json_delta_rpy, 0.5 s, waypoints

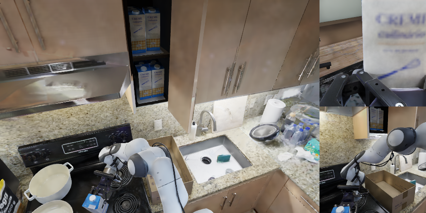R 336 439 113, -89 38 -24, 39 92 3, 68. Camera -253 157 1198, 81 -15 -57, -18 -98 -1

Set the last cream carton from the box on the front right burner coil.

{"arm": {"position": {"x": 1.5, "y": 4.0, "z": -19.7}, "rotation": {"roll": -1.2, "pitch": 1.4, "yaw": -0.2}, "grip": 0.35}}
